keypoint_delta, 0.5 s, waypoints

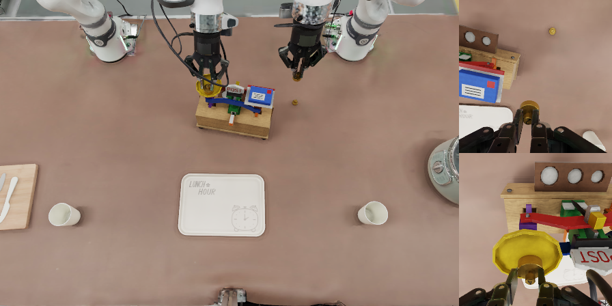R -85 787 505, -7 88 -47, 99 0 -15, 25. L 189 724 501, 1 97 -25, 100 0 7, 12. Camera 1050, -2 94 33, 100 2 0

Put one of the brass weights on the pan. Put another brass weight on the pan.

R499473502495501501504501500 L500500500489500499512501501
